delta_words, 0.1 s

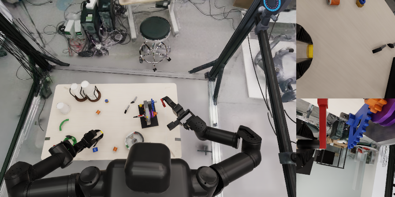R 116 1105 447, -58 24 78, -27 -96 10, 17. L -352 1257 242, 36 76 54, 68 19 -71, 25. Camera 1288, -1 93 38, 100 1 0

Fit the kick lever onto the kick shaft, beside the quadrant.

R right 1 down 5 away 11 tipaway 3 cw 6 tipleft 7 close 17 L right 1 down 6 near 6 tipnear 1 ccw 8 tipright 6 close 25
